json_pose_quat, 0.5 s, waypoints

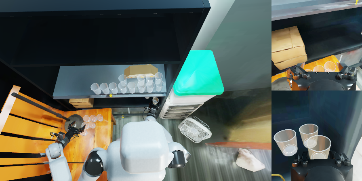R 516 -226 56, 80 -30 -51, -35 -94 0, 54. L 297 440 250, 74 -33 -58, -39 -92 1, 88. Camera -3 -12 1447, 43 -1 -90, -6 -100 -1
{"right": {"position": [0.516, -0.226, 0.056], "rotation": [0.090, 0.855, -0.156, 0.486], "gripper": 0.054}, "left": {"position": [0.297, 0.440, 0.250], "rotation": [0.097, 0.872, -0.177, 0.445], "gripper": 0.088}}

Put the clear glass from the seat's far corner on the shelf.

{"right": {"position": [0.518, -0.226, 0.054], "rotation": [0.089, 0.854, -0.156, 0.489], "gripper": 0.069}}
